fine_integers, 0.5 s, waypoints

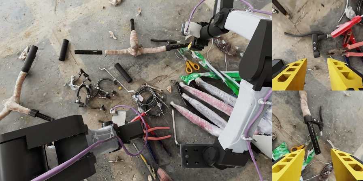R 511 -267 148, 29 31 -91, 95 -18 24, 59. L 80 72 86, 7 1 -100, -1 -100 -1, 45. Camera 84 -1 799, 26 0 -97, 0 -100 0
51059,-26682,14797,-22847,-19793,-6625,5933,7960,7205,8618,-31301,212,-1145,4530

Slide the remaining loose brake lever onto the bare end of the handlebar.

50690,-27209,15560,-19030,-21888,-6877,6010,8108,7594,8657,-31377,84,-1415,4512
